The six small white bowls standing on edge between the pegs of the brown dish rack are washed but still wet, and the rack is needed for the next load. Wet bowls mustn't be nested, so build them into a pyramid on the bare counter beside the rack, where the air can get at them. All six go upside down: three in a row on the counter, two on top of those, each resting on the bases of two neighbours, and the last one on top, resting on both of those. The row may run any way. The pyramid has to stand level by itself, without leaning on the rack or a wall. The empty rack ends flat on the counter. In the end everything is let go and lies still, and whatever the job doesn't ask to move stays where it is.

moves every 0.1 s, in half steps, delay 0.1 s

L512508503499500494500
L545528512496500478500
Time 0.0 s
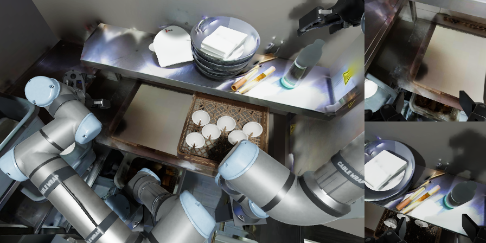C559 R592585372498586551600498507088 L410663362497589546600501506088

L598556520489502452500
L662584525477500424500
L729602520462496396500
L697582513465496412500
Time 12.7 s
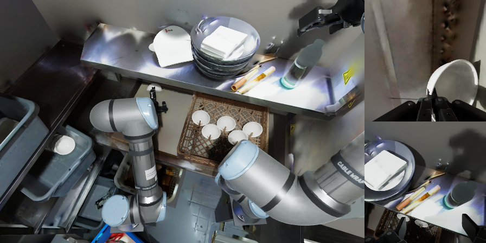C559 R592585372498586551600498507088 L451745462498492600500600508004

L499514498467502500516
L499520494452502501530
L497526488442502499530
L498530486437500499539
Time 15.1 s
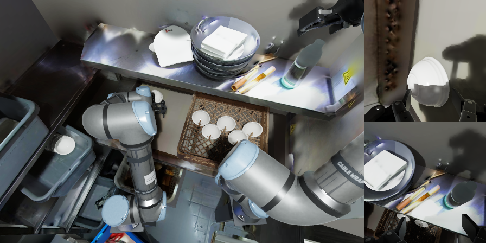C559 R592585372498586551600498507088 L451758444500558582500582442065

L527384403500500500479
L533382401500500500494
L535380397
L535380397
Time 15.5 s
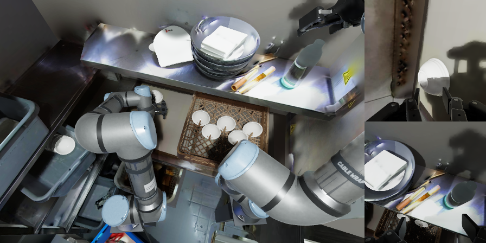C559 R592585372498586551600498507088 L454744433500558582500582442040

L535380397
L535382397
L527410421
L518440445
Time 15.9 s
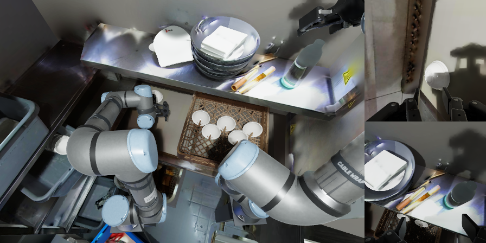C559 R592585372498586551600498507088 L458730421500558582500582442040

L511466468
L505482482
L504492489
L502496495
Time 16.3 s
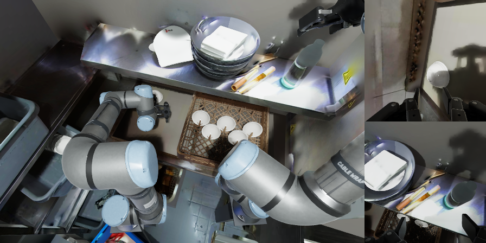C559 R592585372498586551600498507088 L460725416500558582500582442040

L501498497
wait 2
L520502495498502496500
L569510487496504486500
L641520471487510473500
L720534447478514457500
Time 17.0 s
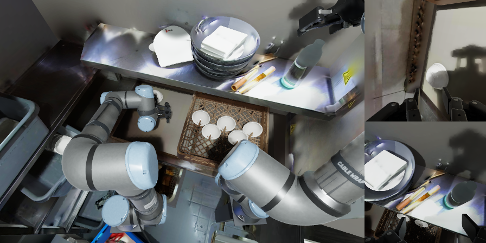C559 R592585372498586551600498507088 L463725415501558581501581442040

L786548413467518445500
L740540422470514455500
L764546393464514453500
L690532415471510467500
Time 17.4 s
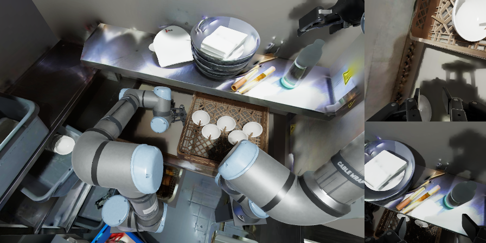C559 R592585372498586551600498507088 L491729408518565574512573433040

L713538388466512465500
L718540368461512465500
L675532388469508472500
L664532385468508475500
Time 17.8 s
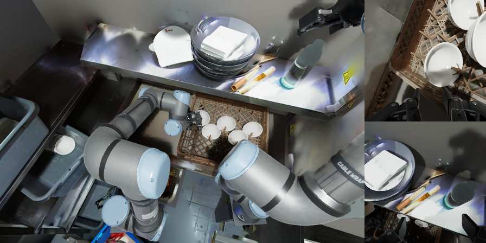C559 R592585372498586551600498507088 L517734395532570564519561423040

L626524405474506483500
L587518432481504489500
L555512456488502493500
L530506475494502496500
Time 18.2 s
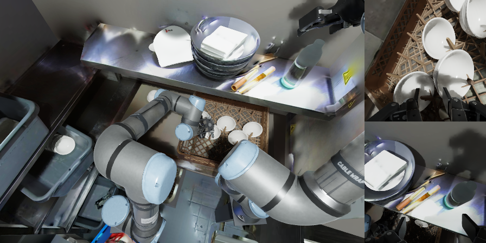C559 R592585372498586551600498507088 L533737384539574555522550416040

L515504489
L508502494
L504502498
hold
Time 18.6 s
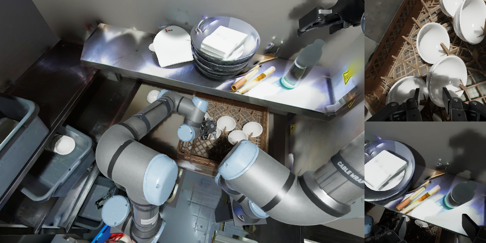C559 R592585372498586551600498507088 L535737381540575553522549415040

hold
hold
L507508506500500500490
L512516512500500500490
L517522516500500500480
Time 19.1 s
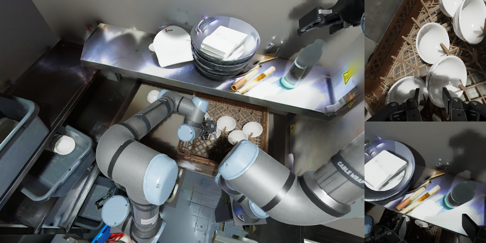C559 R592585372498586551600498507088 L536737381540575553522548415040

L518528520500498500480
L517530523500498500484
L518532525500500500490
L518534525500500500495
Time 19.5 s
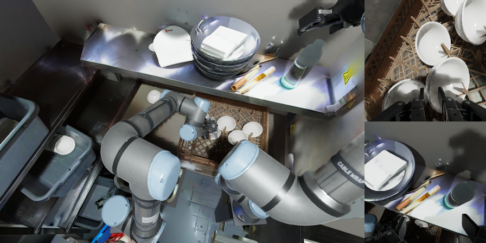C559 R592585372498586551600498507088 L538741384540575553522548415023

L518534525
L516526519
L511518515
L507512510502500499480
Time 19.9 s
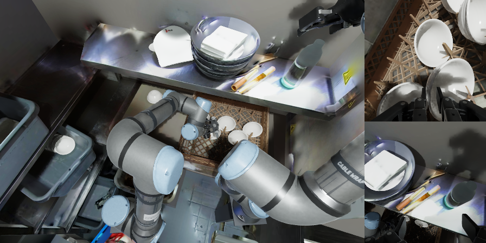C559 R592585372498586551600498507088 L540744386540575553522548415020

L503508505502500499480
L502504504500500500480
L500500500
L499480498508500498486
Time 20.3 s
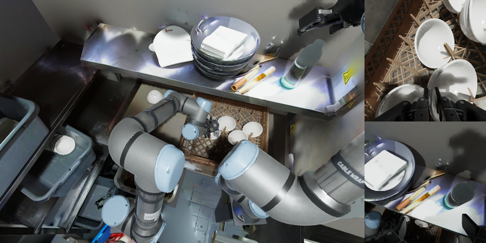C559 R592585372498586551600498507088 L541745387541574553522549415014

L499458498514500496500
L499418494530500493500
L498384490541500489500
L480362494552496493496
